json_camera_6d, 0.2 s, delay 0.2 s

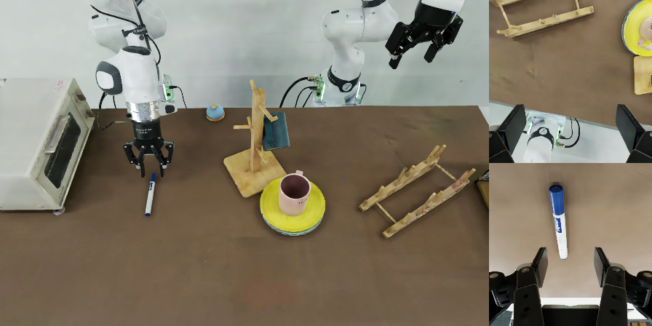R -268 30 994, 0 91 40, 100 -1 1, 52. L 376 -225 775, -1 59 81, -96 21 -17, 87. Camera 892, 1 -59 -81
{"right": {"position": [-0.268, 0.030, 0.994], "rotation": [-0.013, -0.404, 0.915, 1.000, -0.006, 0.012], "gripper": 0.052}, "left": {"position": [0.376, -0.225, 0.775], "rotation": [0.271, 0.777, -0.567, -0.962, 0.212, -0.169], "gripper": 0.087}}

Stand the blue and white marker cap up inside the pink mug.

{"right": {"position": [-0.282, 0.037, 1.004], "rotation": [-0.014, -0.404, 0.915, 1.000, -0.006, 0.013], "gripper": 0.052}, "left": {"position": [0.376, -0.225, 0.775], "rotation": [0.273, 0.776, -0.568, -0.962, 0.214, -0.170], "gripper": 0.087}}
